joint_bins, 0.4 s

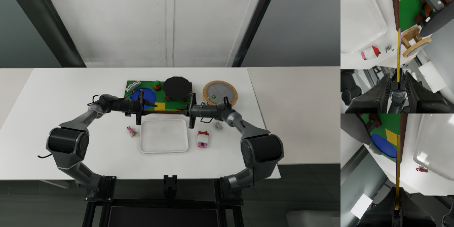R joints 12 91 -47 85 48 26, 323 -69 177, 34 80 -49, -85 4 -53, 4. L joints -9 95 -56 -77 59 -34, 324 56 188, 18 -86 -48, 87 -9 49, 24. Camera -137 -21 907, 52 0 -86, 0 -100 0

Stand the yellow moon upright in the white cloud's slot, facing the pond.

129 128 126 125 128 128 0 128 126 130 127 127 130 63
